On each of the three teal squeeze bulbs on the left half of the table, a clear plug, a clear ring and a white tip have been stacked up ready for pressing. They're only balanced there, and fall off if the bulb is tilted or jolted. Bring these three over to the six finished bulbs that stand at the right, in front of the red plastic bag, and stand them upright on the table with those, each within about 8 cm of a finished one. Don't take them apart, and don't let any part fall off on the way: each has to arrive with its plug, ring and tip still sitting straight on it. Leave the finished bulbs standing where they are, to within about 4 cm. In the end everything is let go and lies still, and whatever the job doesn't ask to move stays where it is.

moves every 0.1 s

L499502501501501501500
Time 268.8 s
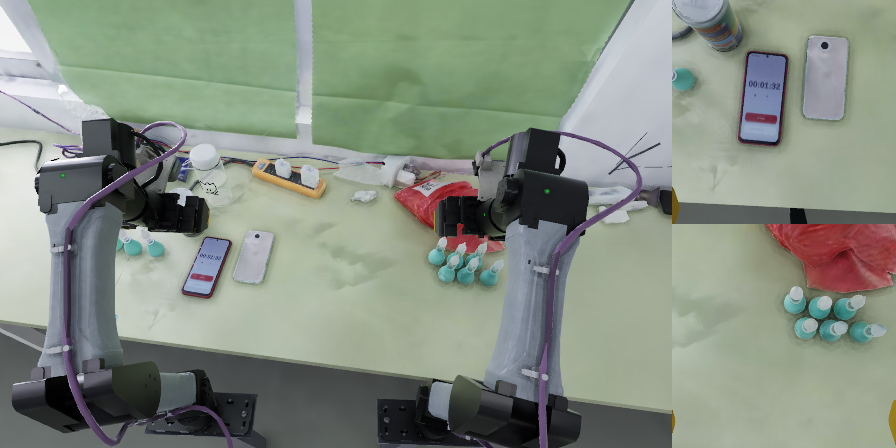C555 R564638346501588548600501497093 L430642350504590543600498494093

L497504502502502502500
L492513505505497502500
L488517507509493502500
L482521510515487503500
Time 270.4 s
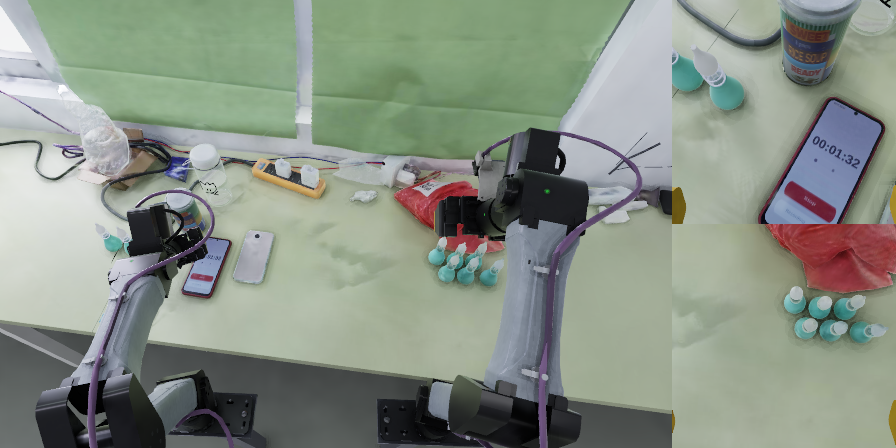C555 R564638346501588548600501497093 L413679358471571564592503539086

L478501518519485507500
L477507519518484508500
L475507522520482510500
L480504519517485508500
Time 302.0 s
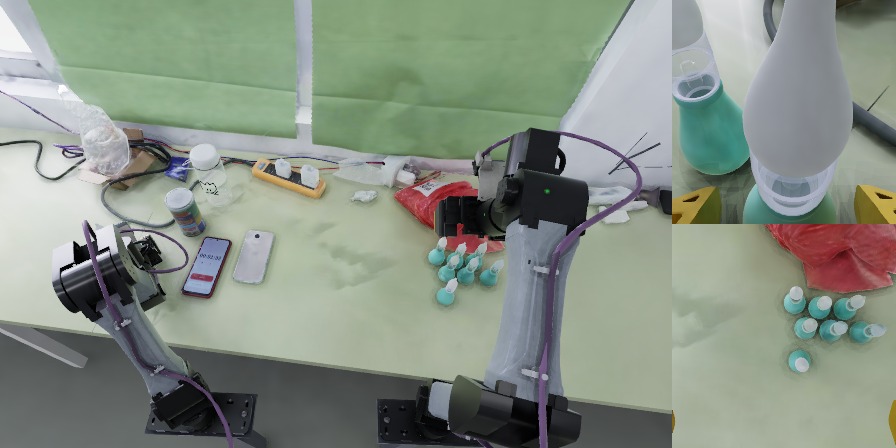C555 R564638346501588548600501497093 L370711378447540575582500558054

L501502499
L501502499
L501502499
L501502499
L501502499
L501502499
L501502499
L501502499
L501502499
L501502499
L501502499
L501502499
L501502499
L501502499
L501502499
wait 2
L500500499500500500495
L500500500500500500495
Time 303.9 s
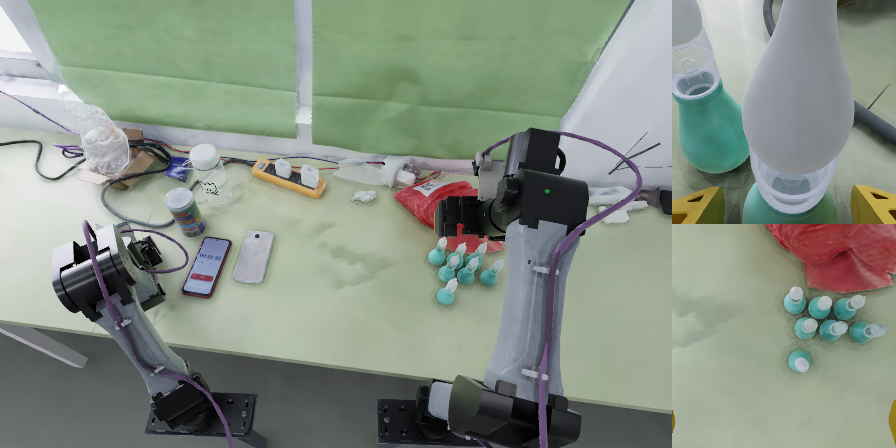C555 R564638346501588548600501497093 L370711378447541575582500558050

L500500500500500500495
L500500500500500500495
L500500500500500500495
L500500500500500500495
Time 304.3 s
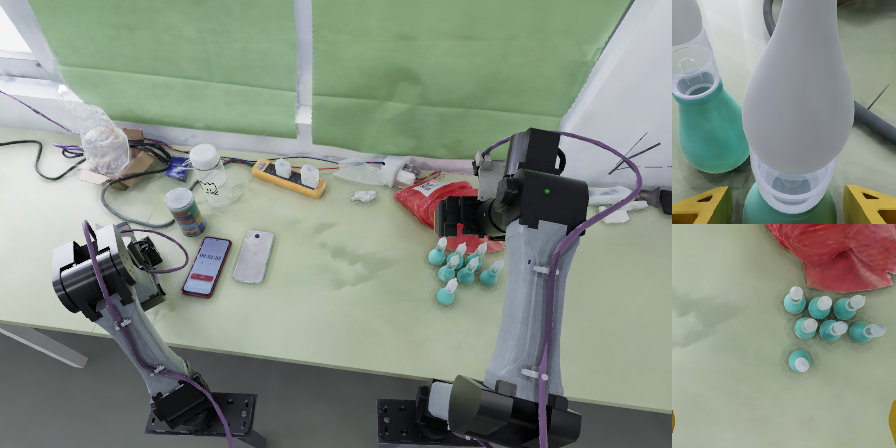C555 R564638346501588548600501497093 L370711378447541575582500558044

L500500500500500500495
L500500500500500500495
L500500500500500500495
L500500499500500500495
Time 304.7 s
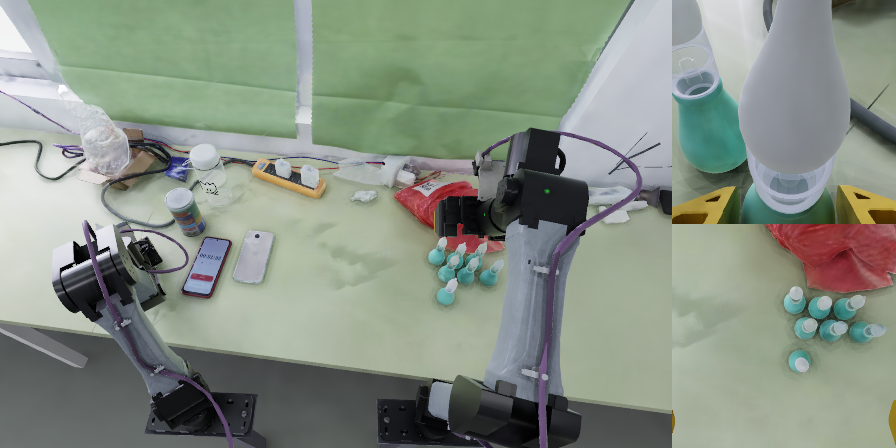C555 R564638346501588548600501497093 L370711378447541575582500558039

L500500500500500500495
L500500500500500500495
L500500500500500500495
L500497500500500500508
